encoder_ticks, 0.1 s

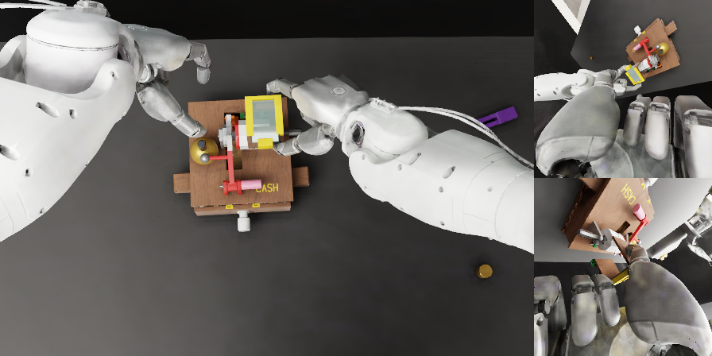R joints 103 -25 -46 74 -48 -21 0, 550 -58 139, 4 50 -87, -100 6 -1, 60, tips -56 -58 198, -53 -129 198, -23 -75 100, -5 -78 94, 15 -85 83. L joints 138 -14 -60 76 -29 23 2, 525 57 321, -32 -20 -93, 95 -9 -30, 68, tips -51 60 199, -50 140 199, -17 77 102, 2 78 96, 21 80 84. Camera 260 -6 1026, 23 -3 -97, -11 -99 0
3214,1762,1526,2887,1506,1812,2053,60,-56,-58,198,-53,-129,198,-23,-75,100,-5,-78,94,15,-85,83,3617,1893,1360,2911,1723,2315,2073,68,-51,60,199,-50,140,199,-17,77,102,2,78,96,21,80,84

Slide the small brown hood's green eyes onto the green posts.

3206,1766,1526,2879,1506,1809,2058,16,-56,-58,198,-53,-129,198,-23,-75,100,-5,-78,94,15,-85,83,3617,1893,1360,2911,1723,2315,2073,71,-51,60,199,-50,139,199,-17,77,102,2,78,96,21,80,84
